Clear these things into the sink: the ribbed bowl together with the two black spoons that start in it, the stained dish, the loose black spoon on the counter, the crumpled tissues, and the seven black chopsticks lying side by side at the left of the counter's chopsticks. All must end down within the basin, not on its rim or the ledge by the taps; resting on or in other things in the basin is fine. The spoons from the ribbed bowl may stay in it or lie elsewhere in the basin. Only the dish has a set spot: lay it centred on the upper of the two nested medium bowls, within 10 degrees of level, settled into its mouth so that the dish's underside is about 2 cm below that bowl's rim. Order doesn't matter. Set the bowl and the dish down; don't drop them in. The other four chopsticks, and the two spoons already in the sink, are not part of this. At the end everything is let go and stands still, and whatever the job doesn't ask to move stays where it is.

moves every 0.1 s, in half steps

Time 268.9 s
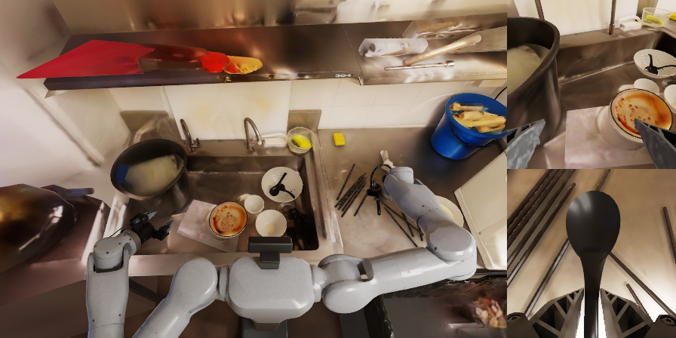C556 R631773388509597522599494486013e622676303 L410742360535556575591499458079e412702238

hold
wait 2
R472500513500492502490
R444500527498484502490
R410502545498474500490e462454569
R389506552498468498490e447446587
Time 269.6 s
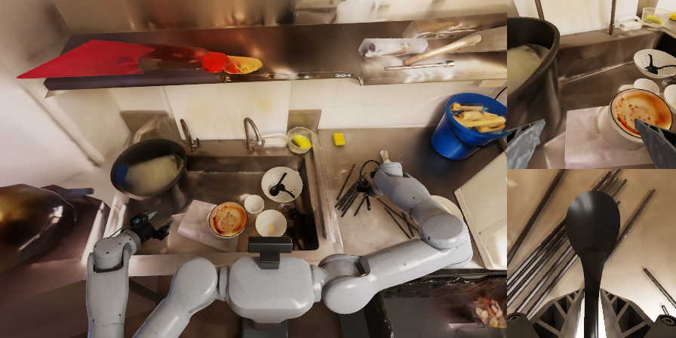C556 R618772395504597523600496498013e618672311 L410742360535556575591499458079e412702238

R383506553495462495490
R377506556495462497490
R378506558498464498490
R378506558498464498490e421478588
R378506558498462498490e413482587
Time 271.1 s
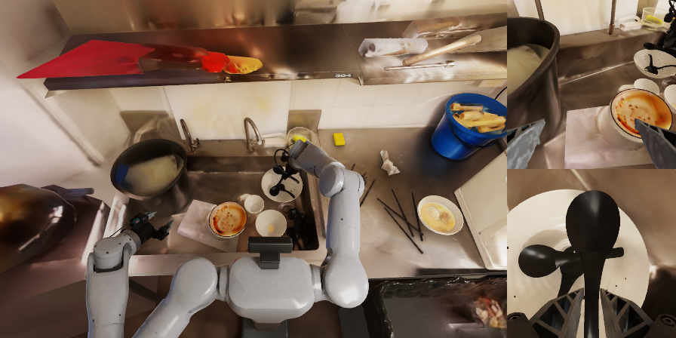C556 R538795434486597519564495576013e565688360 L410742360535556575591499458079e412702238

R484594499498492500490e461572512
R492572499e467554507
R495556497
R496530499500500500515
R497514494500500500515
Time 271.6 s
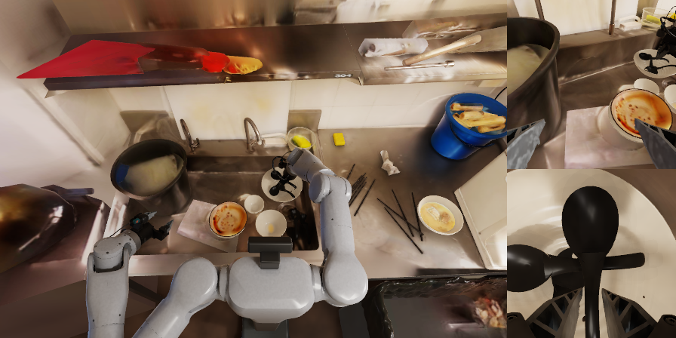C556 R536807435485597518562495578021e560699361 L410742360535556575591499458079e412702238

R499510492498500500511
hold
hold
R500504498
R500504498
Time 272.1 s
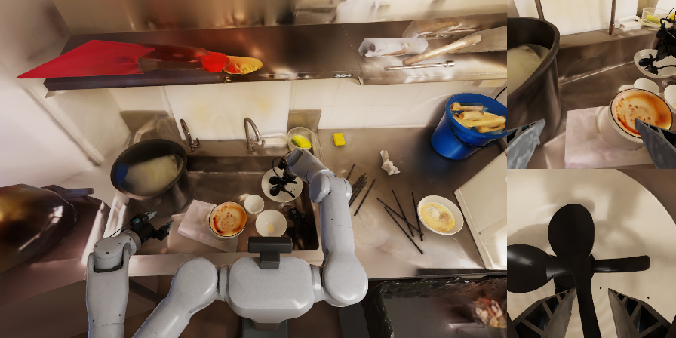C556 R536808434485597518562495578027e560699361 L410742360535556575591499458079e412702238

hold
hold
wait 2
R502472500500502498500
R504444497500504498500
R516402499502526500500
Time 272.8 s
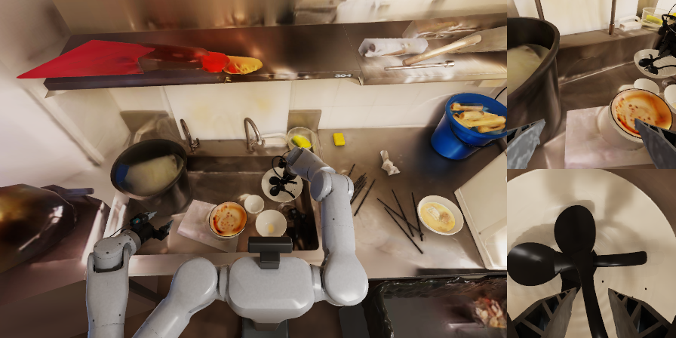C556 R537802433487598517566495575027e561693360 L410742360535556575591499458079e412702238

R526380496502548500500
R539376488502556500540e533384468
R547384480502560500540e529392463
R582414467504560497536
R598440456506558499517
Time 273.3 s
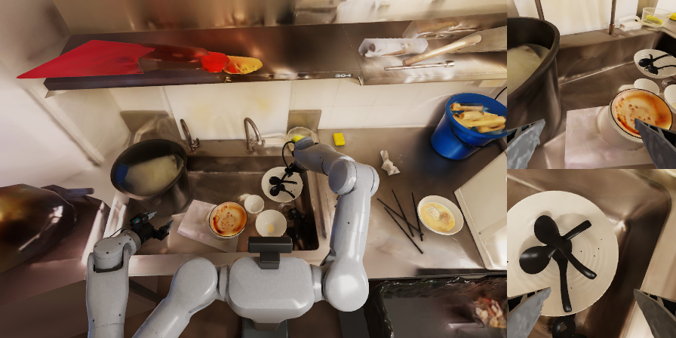C556 R550778426499598522595494530074e571669352 L410742360535556575591499458079e412702238

R613466446506558501507
R615476445509558503500
R618486441509556503500
R616488441511556502500
R614490441511556504500
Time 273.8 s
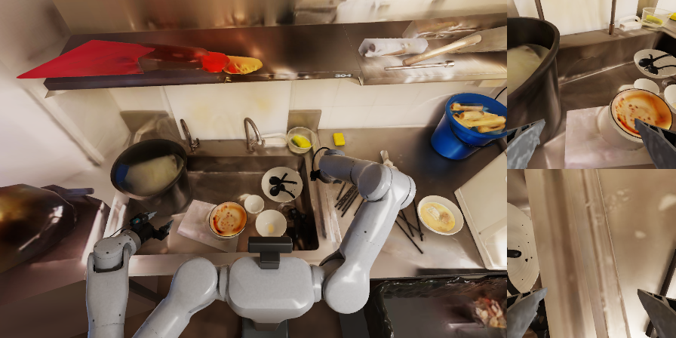C556 R580774412511596527597495477077e587658340 L410742360535556575591499458079e412702238

R612492442511554504500e593500433
R601492447509548503500e593514433
R580496455507544507500
R560496468507532505500
R545496477507522503500e550522458
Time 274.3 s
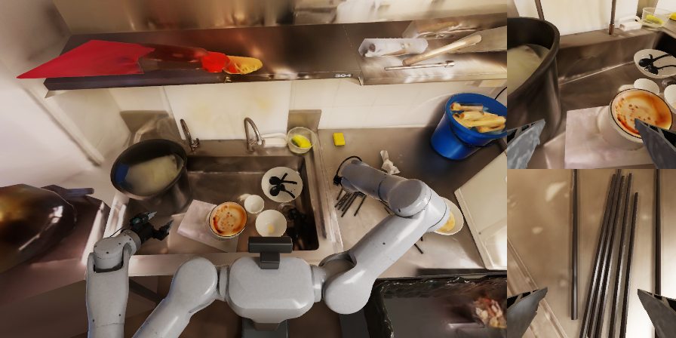C556 R603773400520594527582498443077e602659327 L410742360535556575591499458079e412702238

R520496489504512501500e538520472
R500498500503504504500
R497496505
R498498502
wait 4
R498496502
hold
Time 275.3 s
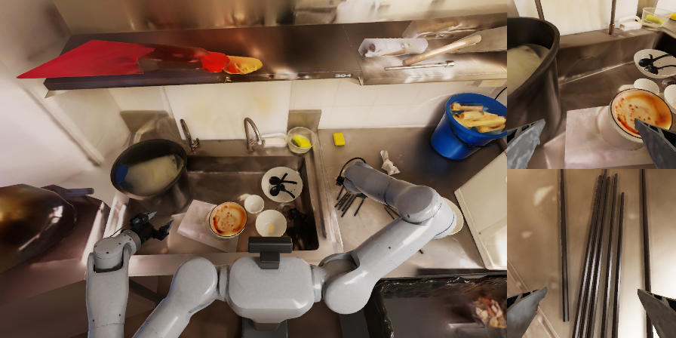C556 R604773399520594527581500441077e607662324 L410742360535556575591499458079e412702238

hold
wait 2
R503524508
R508548513
R509560507e518550522
R504556501e523554515
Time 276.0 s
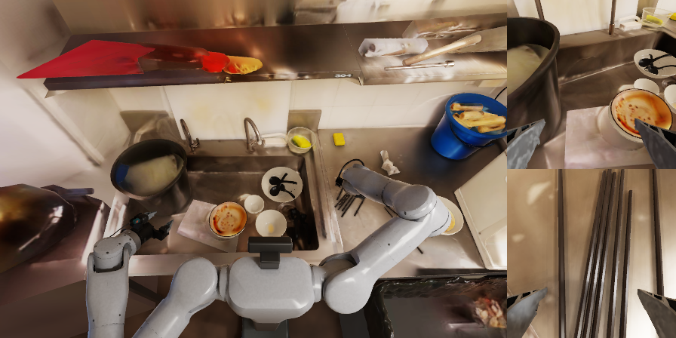C556 R605780402521594528581500441077e608667327 L410742360535556575591499458079e412702238

R499544496
R501530496
R502516500e519532495
R502512500e524534488
R497512496499504504460
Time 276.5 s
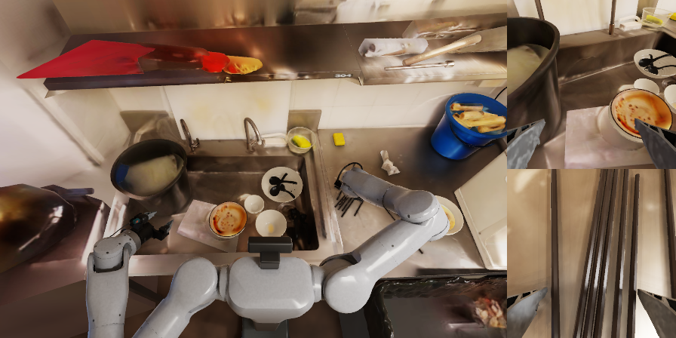C556 R605785402521594528580500441070e612674327 L410742360535556575591499458079e412702238

R499508496498502502460
R500504498500500500460
R499504496500500500460
R499504496498500500463
R499504496498500500463
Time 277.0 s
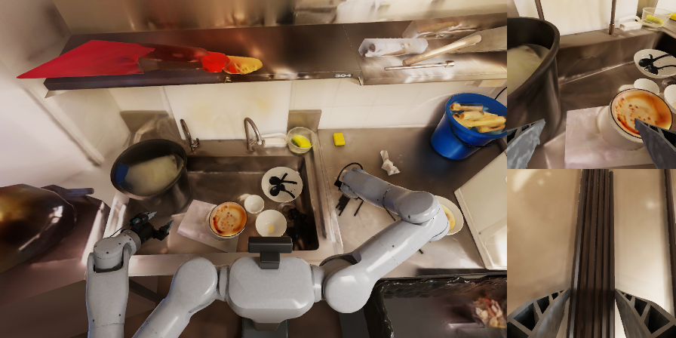C556 R605786402520594528580500440037e612675327 L410742360535556575591499458079e412702238

R499504496498500500463
R495478497
R491454497
R490440504
R492442501e519500467
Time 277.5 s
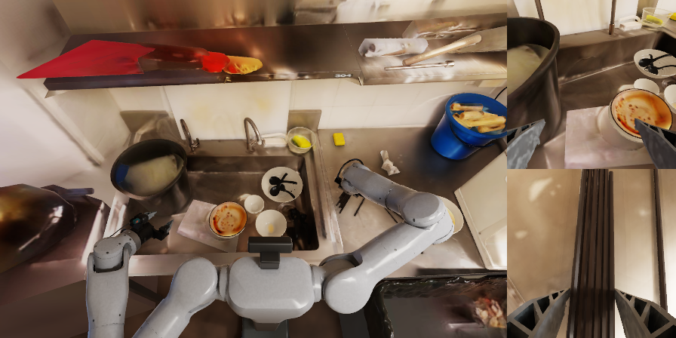C556 R604777401521594527580499440037e613672324 L410742360535556575591499458079e412702238

R496466501e518510475
R494490503
hold
hold
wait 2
R473500510508500497490
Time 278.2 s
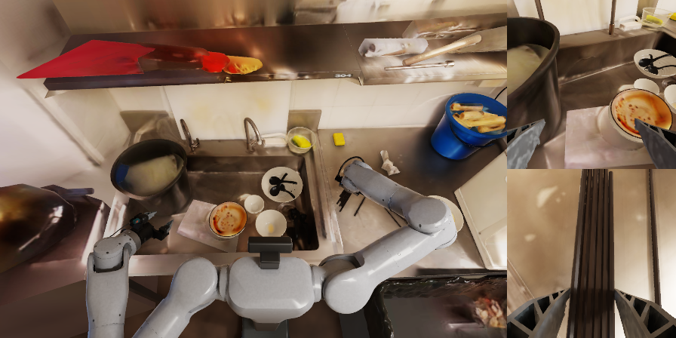C556 R602774402521594529580501440037e614673322 L410742360535556575591499458079e412702238

R446500519514498496490
R409504527523494494490
R388506536533496493465e470512553
R369512531518492497466e456516570
R367516529503492504467
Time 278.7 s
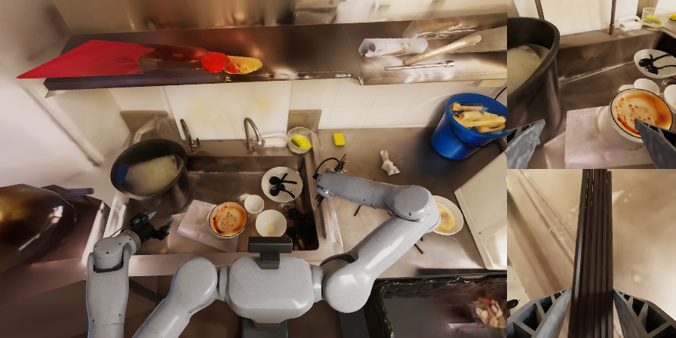C556 R578774411523585547581510442035e607675333 L410742360535556575591499458079e412702238

R370512533495494505466
R369512531490494504490
R366514523486494502490e424530571
R364518513482494503490e421540565
R368540499478496503490
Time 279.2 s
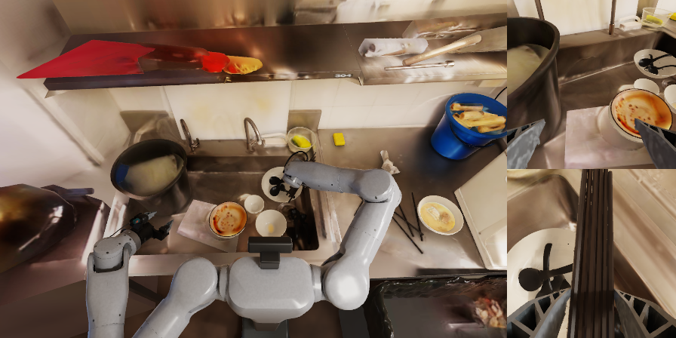C556 R546777417519591537582506443036e589681350 L410742360535556575591499458079e412702238

R375556492480496499490
R403578489486494498490
R430592491490496500490
R465588497494498499490e464576518
R484580503e473562510
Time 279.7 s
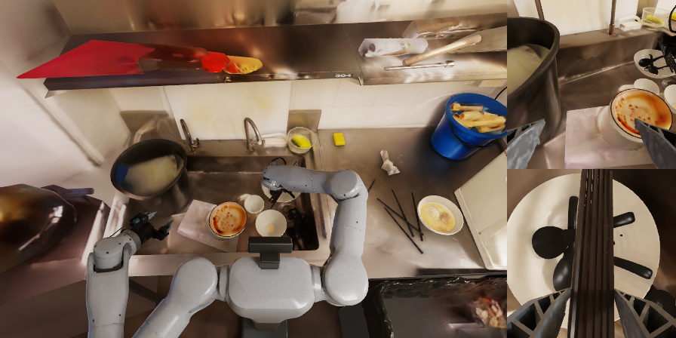C556 R528795417519594530584501445036e573695359 L410742360535556575591499458079e412702238

R498568500
R503552504
R503526504500500498514
R500508500500500498513
R498502498500500500510
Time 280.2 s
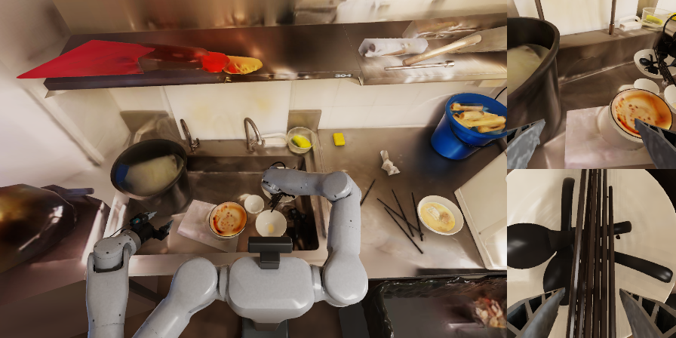C556 R528803418519594529583500445047e569699360 L410742360535556575591499458079e412702238

hold
hold
hold
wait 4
R502474498
R503446495
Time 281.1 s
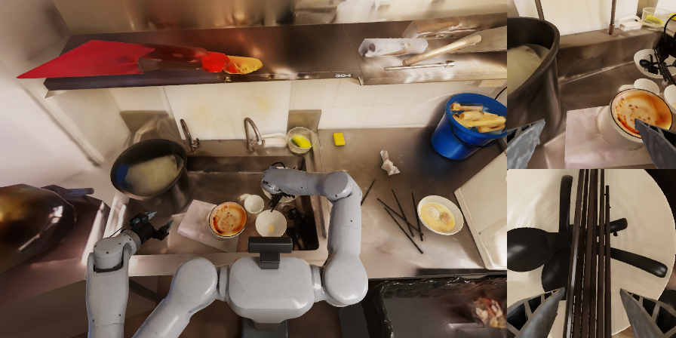C556 R528800416519594528584499445047e571697359 L410742360535556575591499458079e412702238

R522406499
R542388497e571450477
R572394495502504502477e593456463
R593412485502504502477
R616440479502504502487
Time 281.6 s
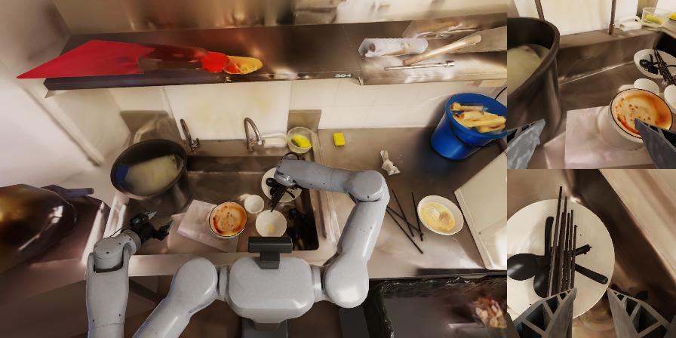C556 R543778412519594528583500445025e589686351 L410742360535556575591499458079e412702238

R626462478
R633478473500506500500
R631484473500506500500
R631488473
R631492471
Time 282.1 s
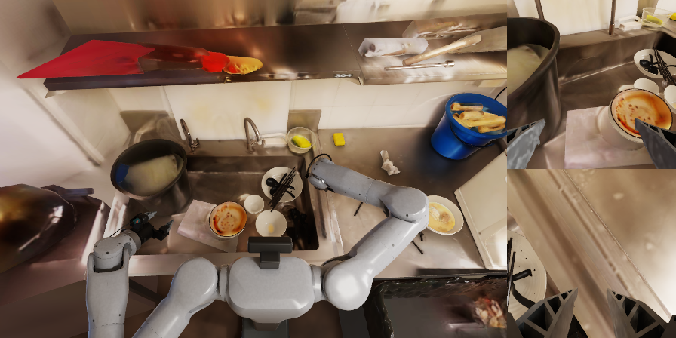C556 R575774405520594528583499444024e611684333 L410742360535556575591499458079e412702238

R631492471502506502500
R631494469502508502500
R629494469500506502500
R629494469
R616494476502506502500
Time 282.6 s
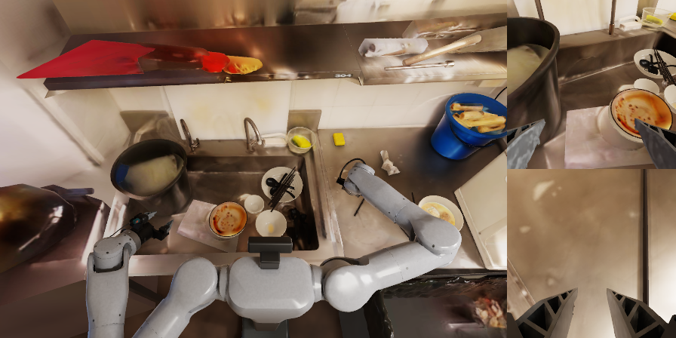C556 R607773398520594527582499443024e623689312 L410742360535556575591499458079e412702238

R601496476502508502500
R574496482e511510456
R555496487e507506470
R530490499
R512496502
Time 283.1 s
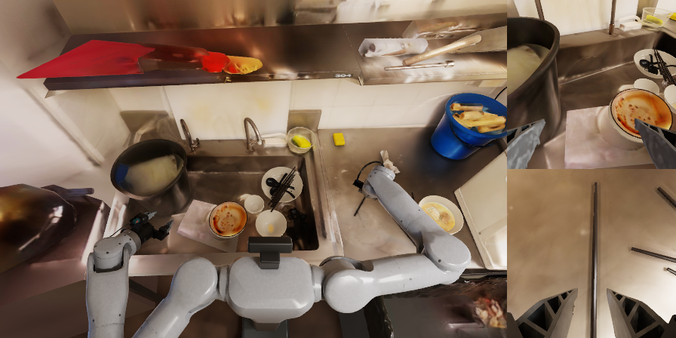C556 R621773394520594527580500441024e626693303 L410742360535556575591499458079e412702238

R502498500
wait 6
R507524507
R512546512
R511558504
R506556501
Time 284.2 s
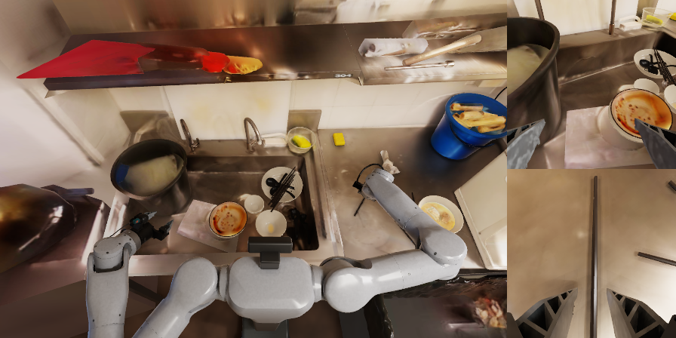C556 R622781397520594528580501440024e625692306 L410742360535556575591499458079e412702238

R502540498
R502526498
R500516500
R502512500
R500508500500502500475
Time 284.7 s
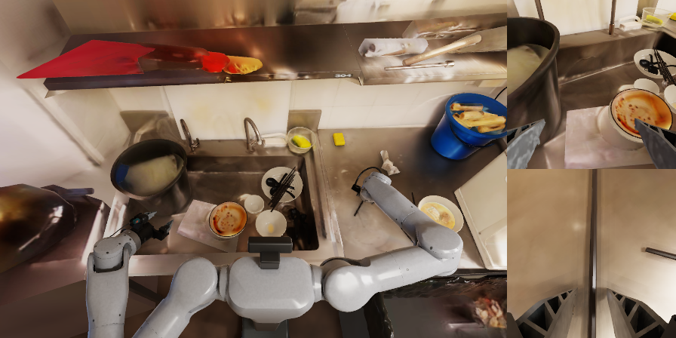C556 R623786396520594528580500440017e625692308 L410742360535556575591499458079e412702238

R500504500500502500475
R498504498500500500489
R498504498500500500495
R498504498498500500495
R500504498498500500495
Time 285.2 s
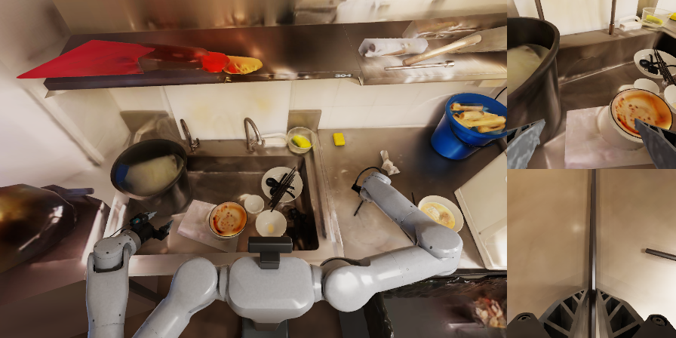C556 R623786397521594528580500440006e625692308 L410742360535556575591499458079e412702238

R496478499
R489452498
R487438506
R487438506
R493464505e501486492
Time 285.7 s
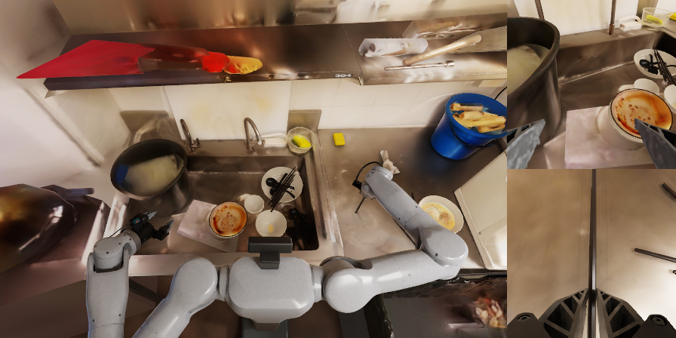C556 R621775396521594526580499440006e625691306 L410742360535556575591499458079e412702238

R497486507e500488498
R501496504
R498496502
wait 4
R473500510500498500495
R446500517500496500495
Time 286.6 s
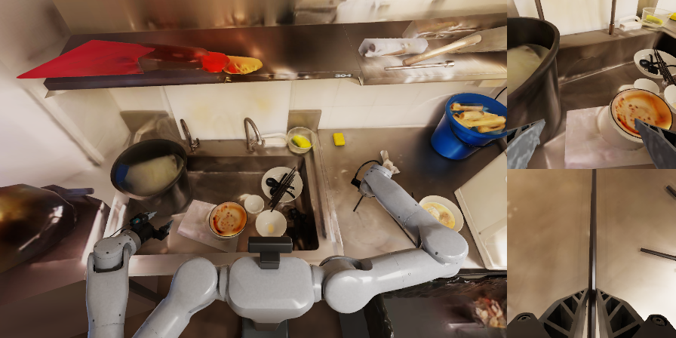C556 R617774397520594527580500440006e624689308 L410742360535556575591499458079e412702238

R411502526500490500495
R387504530500488500495
R376504534498486498495
R372506535498486498495e444456592
R372506535500486498495e436464591
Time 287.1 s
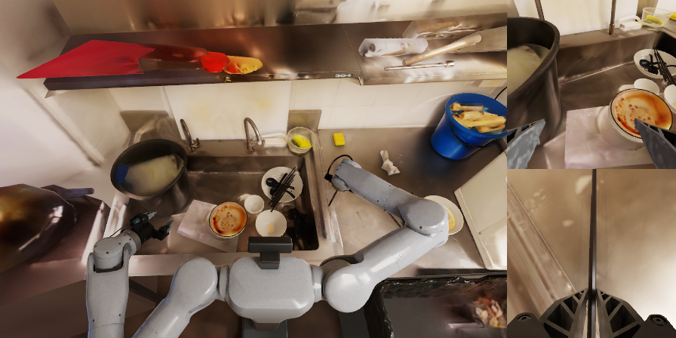C556 R589774405517594529584501446006e615681325 L410742360535556575591499458079e412702238

R374506534499484496495
R370506535498484498495
R370508535498486498495
R372510535500488498495
R370512533500486498495e424526569
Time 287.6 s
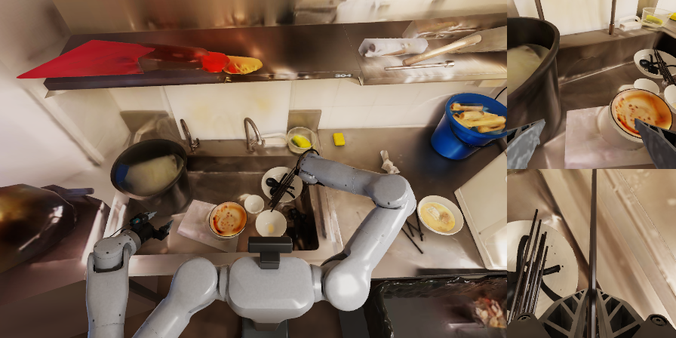C556 R557775414515594531589500455006e596678345 L410742360535556575591499458079e412702238

R370518533500486498495e421536563
R369526531498488500495
R375542528498488500495
R379556529500488500495
R406576521500492500495
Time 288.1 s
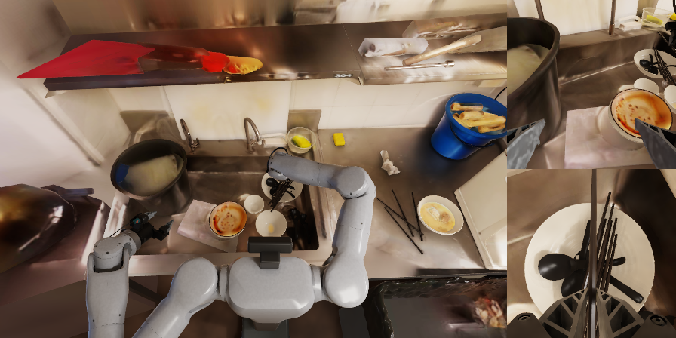C556 R528784424512594532593500463006e575688358 L410742360535556575591499458079e412702238

R431584515498494500495e433572525
R463584510e454568515
R477578508
R491562507
R499548506
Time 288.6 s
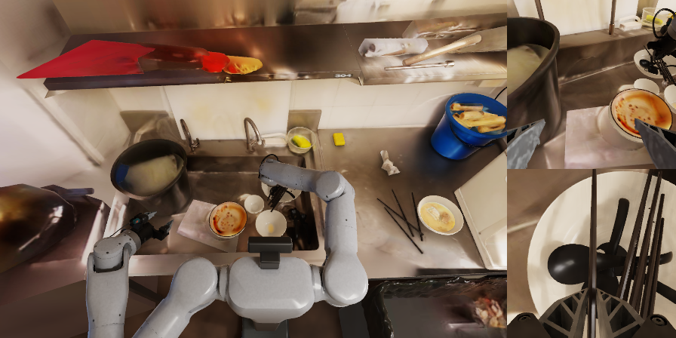C556 R521801427511594532593501464006e563698361 L410742360535556575591499458079e412702238

R501526504500498498514
R500510500500498498512
R496502499500498500508
R498502498
R498502498
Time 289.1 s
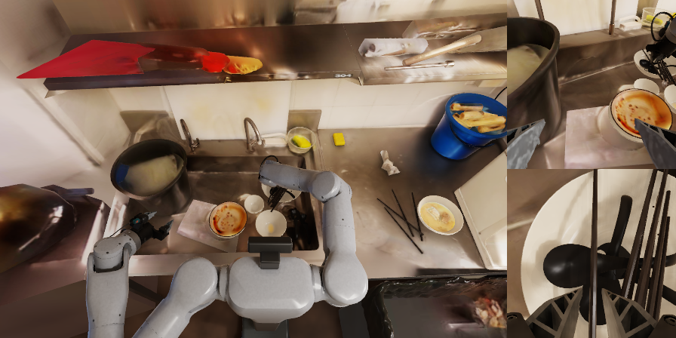C556 R521803427512594532594500465016e562698361 L410742360535556575591499458079e412702238

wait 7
R503470495
R507440493
R533404493504500499500
R559386489e593436475
R590396482506498501540e619444461
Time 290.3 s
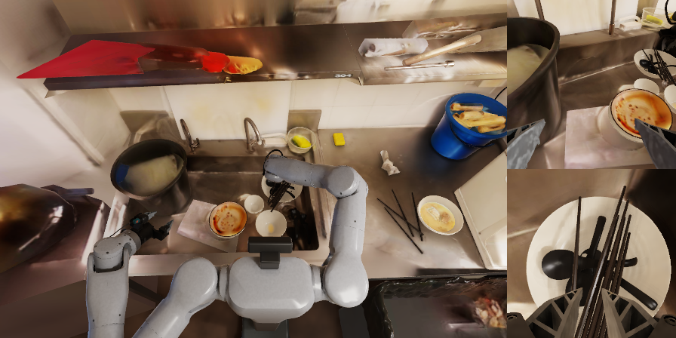C556 R529785424513593533595499468024e574687357 L410742360535556575591499458079e412702238

R607416473505496503540
R624442464504496501537
R630456465506498501519
R635466458504498499507
R635464460506498501500
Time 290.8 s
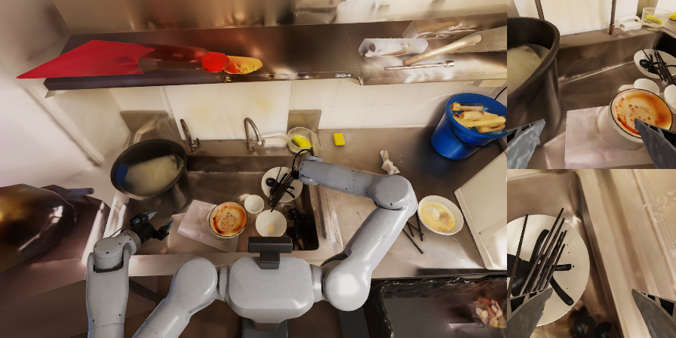C556 R560772415511592538597499474068e602678340 L410742360535556575591499458079e412702238

R633466459506498501500
R633466459506498501500
R629466459507498503500
R629466459507498503500e567530374
R630468461509498503500e557552372
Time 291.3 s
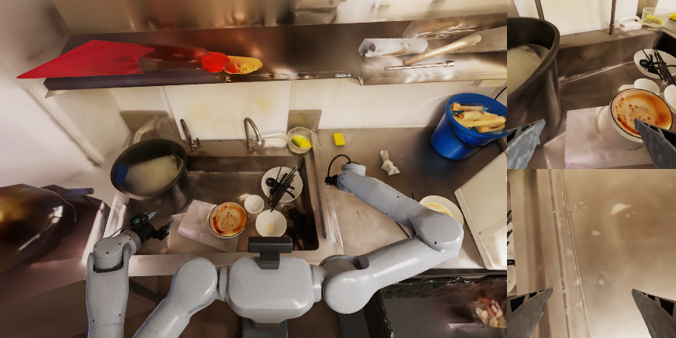C556 R593765404510590543598498481068e622684311 L410742360535556575591499458079e412702238

R628466467512500500500
R627486486526500496500
R628504504539500490500
R613534524546504487500
R603548548551504480500e485580458
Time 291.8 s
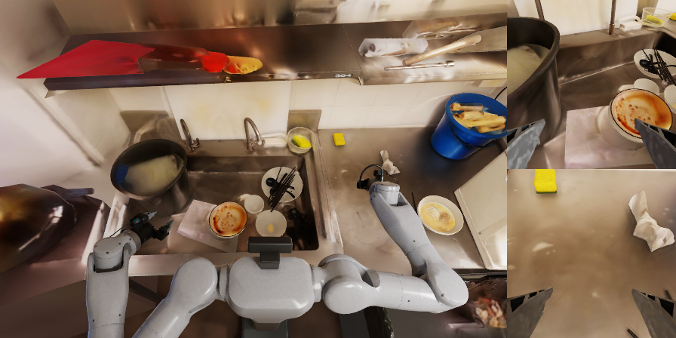C556 R626764407522569569598488482068e626711286 L410742360535556575591499458079e412702238

R572548555528504483500
R555522540509508491500
R577478551509508480500
R557482552510506486500e486568525
R551480579503510491500e469606558
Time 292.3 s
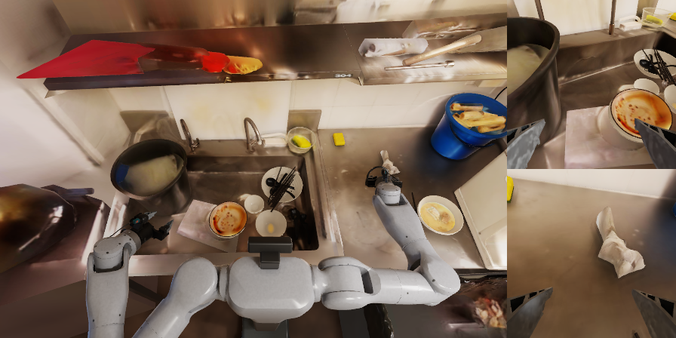C556 R644769418535560573594475476068e625716294 L410742360535556575591499458079e412702238

R564482599496516490500
R553482605501514494500
R537492591502510498500
R526514563
R513524544
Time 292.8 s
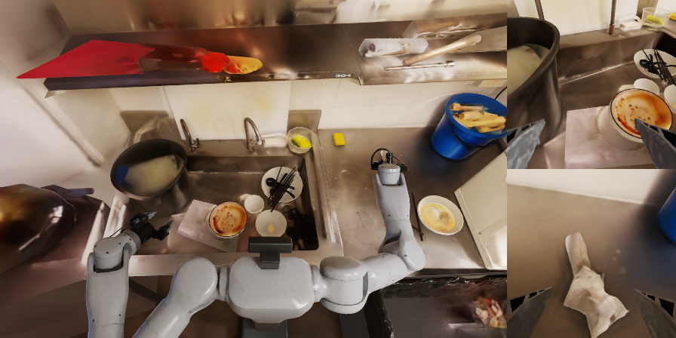C556 R657771436545559567589468468068e616729315 L410742360535556575591499458079e412702238

R504516524
R497504509
R497498505
R496498503
R496498503
R498500502
R498500502
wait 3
R501512518
R505526534500498500500
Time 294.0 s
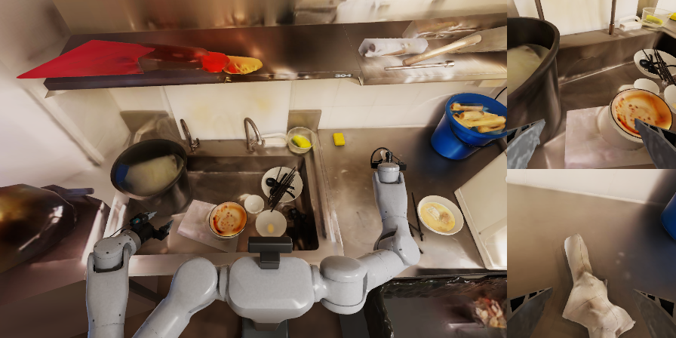C556 R658774440545559567589468469068e613729320 L410742360535556575591499458079e412702238

R511534541
R517532542
R516526536
R511520533
R503508520502500500495
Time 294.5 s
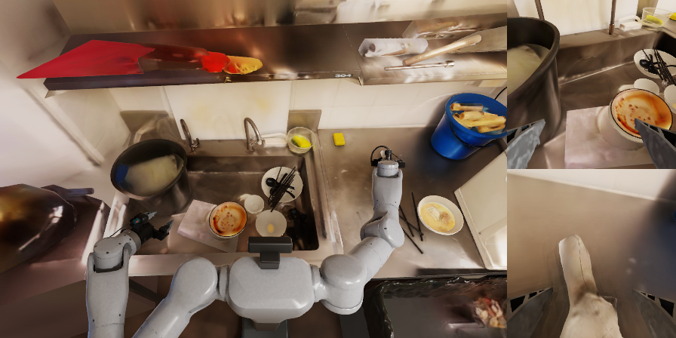C556 R663781448544559568590468469067e605728333 L410742360535556575591499458079e412702238

R497500509502500500495
R498500502500500500495
R498502500500500500495
R496500503500498500495
R498500500500500500495
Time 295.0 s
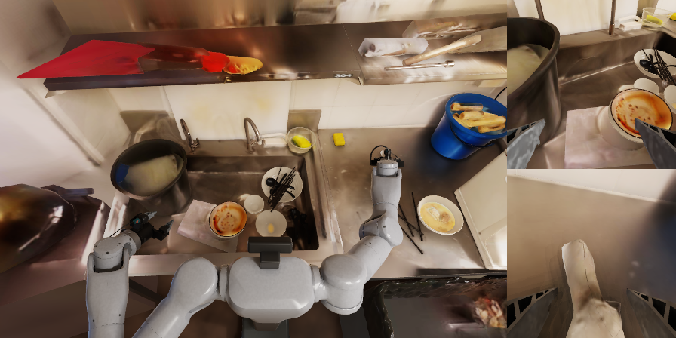C556 R662781449544559568590468469058e604728334 L410742360535556575591499458079e412702238

R502500500500500500495
R500502500500500500495
R500500500500500500495
R498500500500500500495
R498500500500500500495
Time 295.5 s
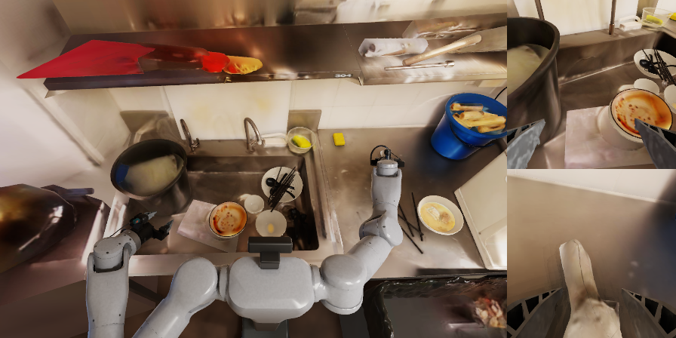C556 R662781449544559568590468469049e604728334 L410742360535556575591499458079e412702238

R500500500500500500495
R500502500500500500495
R500502498500500500495
R498502500500500500495
R500502500500500502495
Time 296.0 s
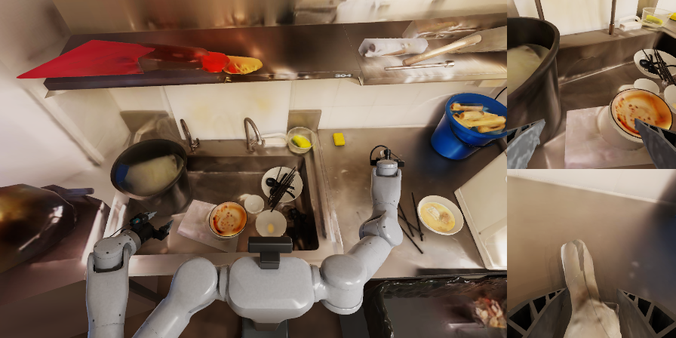C556 R662781449544559568590468469041e604728334 L410742360535556575591499458079e412702238

R502500498500500502495
R498498500500500500495
R500500500500500500495
R502502498500500500495
R502502500500500500495
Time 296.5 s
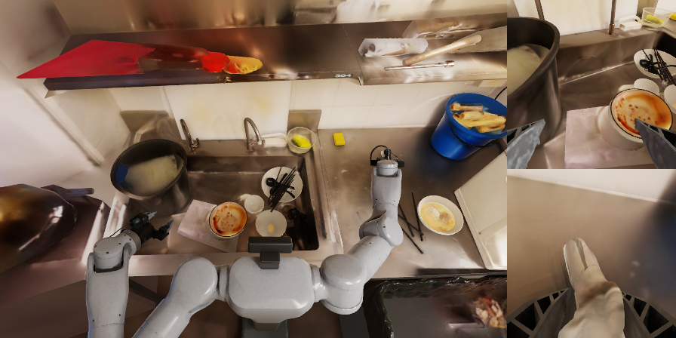C556 R662781449544559568590468469036e605728333 L410742360535556575591499458079e412702238

R502500500500500500495
R487488482500500500508
R472474464
R476448451
R480428449
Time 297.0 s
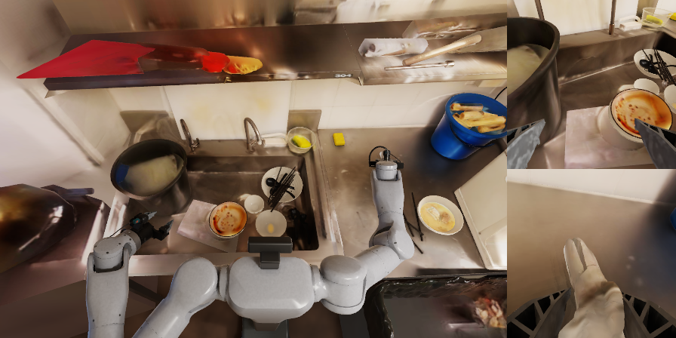C556 R656773442543559568590469469036e612729323 L410742360535556575591499458079e412702238

R484424462
R489438469
R497468482
R503490493
R502502498e504490499
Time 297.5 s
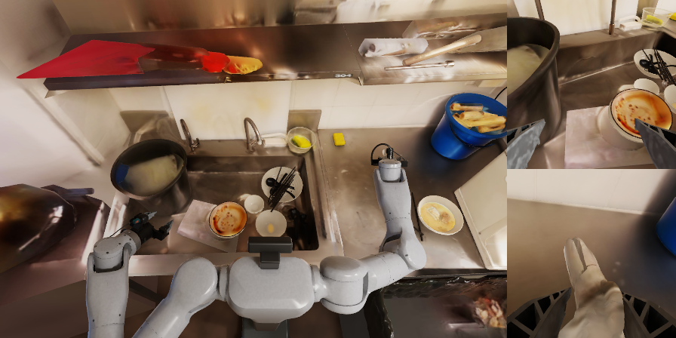C556 R654764437543559568590469470036e617727315 L410742360535556575591499458079e412702238

Re504490499
R504496499
R504496499
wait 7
R471500498500498500500
R443500497500494500500
